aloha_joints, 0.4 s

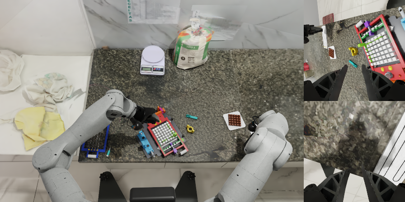R joints 28 -55 -111 -67 109 22 48, 350 -525 62, -13 2 -99, 34 -94 -7, 25. L joints 20 -51 -19 -90 9 -42 -53, 443 -36 211, -1 -71 -70, 0 70 -71, 31. Camera 8 12 1236, 47 -2 -88, -2 -100 2
[0.350, -0.890, -0.337, -1.570, 0.159, -0.739, -0.926, 0.37, 0.492, -0.964, -1.941, -1.173, 1.897, 0.382, 0.834, 0.30]

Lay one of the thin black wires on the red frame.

[0.350, -0.890, -0.337, -1.570, 0.159, -0.739, -0.926, 0.38, 0.403, -0.912, -1.941, -1.004, 1.963, 0.504, 0.884, 0.31]
